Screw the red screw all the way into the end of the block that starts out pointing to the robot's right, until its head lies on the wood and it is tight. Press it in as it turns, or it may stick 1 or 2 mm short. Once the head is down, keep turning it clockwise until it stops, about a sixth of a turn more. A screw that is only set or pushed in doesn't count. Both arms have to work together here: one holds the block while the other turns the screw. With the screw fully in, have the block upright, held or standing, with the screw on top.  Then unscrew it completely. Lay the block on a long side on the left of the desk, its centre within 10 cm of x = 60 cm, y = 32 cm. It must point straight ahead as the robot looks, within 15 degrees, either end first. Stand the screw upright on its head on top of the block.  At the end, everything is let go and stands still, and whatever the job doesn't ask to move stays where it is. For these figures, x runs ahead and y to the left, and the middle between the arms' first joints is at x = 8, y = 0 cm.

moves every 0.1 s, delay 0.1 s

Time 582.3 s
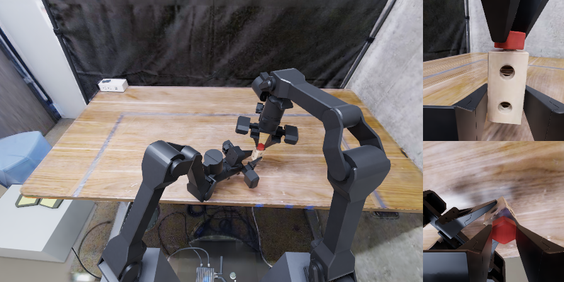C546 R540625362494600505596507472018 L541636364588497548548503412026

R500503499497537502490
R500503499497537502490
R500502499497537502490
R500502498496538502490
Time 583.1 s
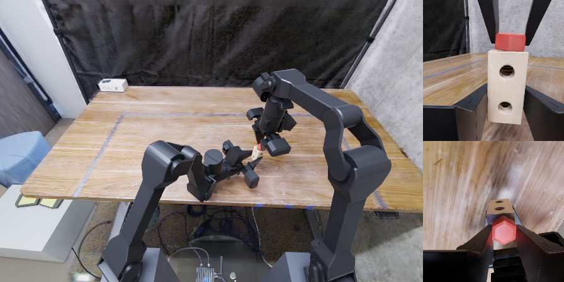C546 R540625362494600505523506403018 L541636364588497547548504412026

R499503499497537503490
R500503499497537502490
R500500500500500500490
R500500500500500500490
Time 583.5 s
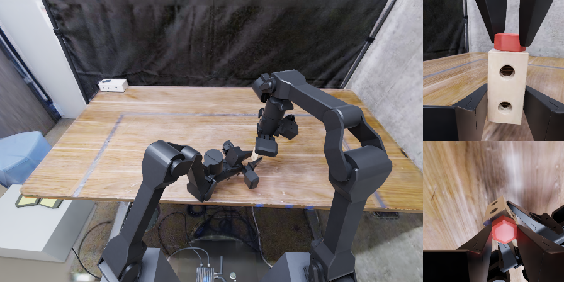C546 R540625362495600505478504403018 L541636364588497547547504412026

R500501500500504500490
R500502499499507500490
R500502499
R500502499499506501490
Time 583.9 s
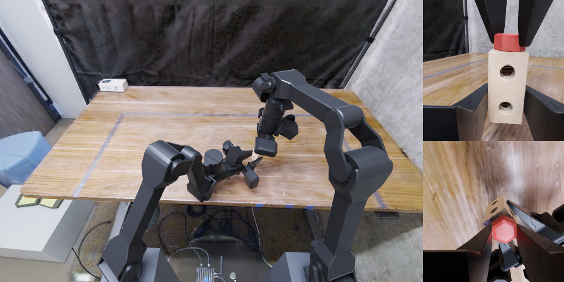C546 R540625362494600506478505403018 L541636364588497547547504412025

R500501499498513501490
R500502499498515501490
R500500500500500500490
R500500500500500500490
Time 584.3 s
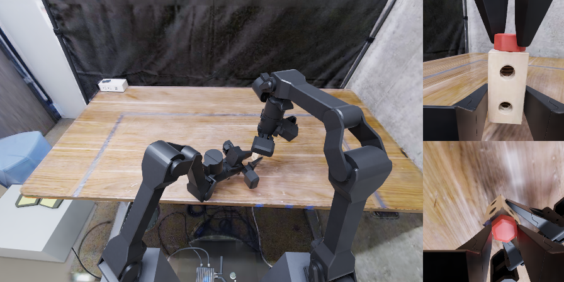C546 R540625362494600506467503406019 L541636364588497547547504412025

hold
hold
hold
hold
